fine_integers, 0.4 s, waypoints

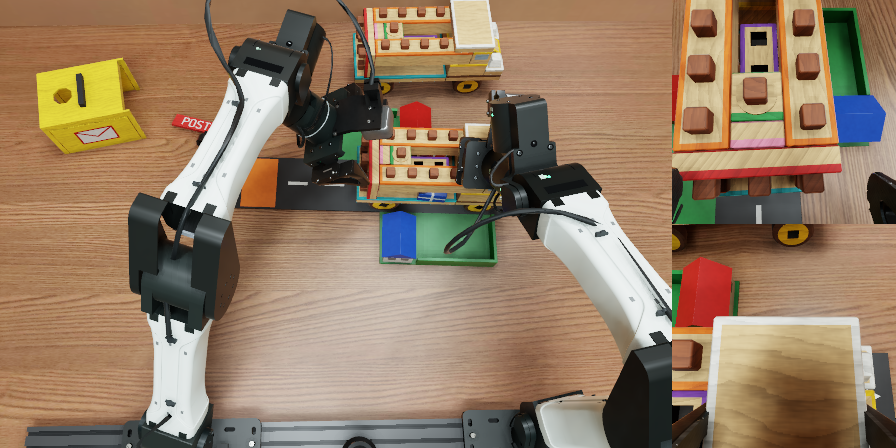R 397 -197 149, 61 -3 -79, -6 -100 0, 63. L 398 -12 164, -10 -66 -74, -99 11 4, 93. Camera 18 44 908, 34 -2 -94, -3 -100 1
39733,-19748,14882,29588,-895,10059,6294,39763,-1213,16370,16841,-18547,6025,9333

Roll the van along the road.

39954,-17551,14888,29424,-1245,9949,4938,42518,7020,18173,20522,-16108,7182,7859
